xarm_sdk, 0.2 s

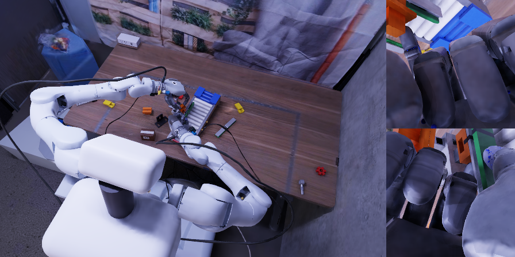R 509 62 89, 93 -10 -36, -13 -99 -7, 12, tips -45 -154 235, -44 -174 237, -19 -135 144, 4 -133 146, 21 -137 140. L 529 74 163, 3 -4 -100, 91 -41 4, 15, tips -77 154 214, -78 179 215, -35 142 113, -14 142 110, 7 145 107. Camera -170 -242 1221, 48 18 -86, 34 -94 0
right.set_servo_cartesian([508.9, 61.6, 88.6, -168.9, -68.6, -18.1])
right.set_gripper_position(105)
right.move_thumb(-44.9, -154.0, 235.2)
right.move_index(-44.0, -174.4, 236.8)
right.move_middle(-18.9, -135.5, 143.5)
right.move_ring(4.3, -132.6, 146.3)
right.move_little(21.1, -136.9, 139.7)
left.set_servo_cartesian([528.8, 74.4, 162.9, 177.4, 1.2, 65.8])
left.set_gripper_position(136)
left.move_thumb(-77.3, 153.5, 213.8)
left.move_index(-77.6, 178.8, 215.2)
left.move_middle(-35.1, 141.8, 113.5)
left.move_ring(-13.9, 141.7, 109.6)
left.move_little(7.1, 145.0, 107.1)

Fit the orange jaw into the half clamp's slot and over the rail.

right.set_servo_cartesian([509.1, 61.6, 88.7, -169.0, -68.6, -17.9])
right.set_gripper_position(0)
right.move_thumb(-45.0, -153.8, 235.3)
right.move_middle(-18.9, -135.4, 143.7)
left.set_servo_cartesian([529.5, 74.8, 161.2, 174.4, 6.0, 71.2])
left.set_gripper_position(0)
left.move_index(-77.5, 178.7, 215.1)
left.move_middle(-35.1, 141.7, 113.6)
